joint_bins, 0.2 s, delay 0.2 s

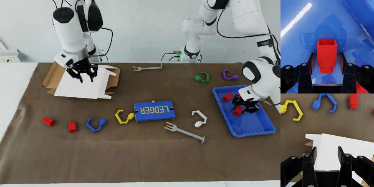R joints 1 -9 11 -116 1 108 8, 501 -288 232, 1 -1 -100, 9 -100 1, 49. L joints -8 16 20 -117 -7 131 58, 559 573 23, -3 -1 -100, -62 -79 2, 48. Camera 1041 -46 876, -58 3 -82, 2 100 2

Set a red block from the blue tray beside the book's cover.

128 128 128 128 128 128 128 141 128 128 127 128 128 128 128 141
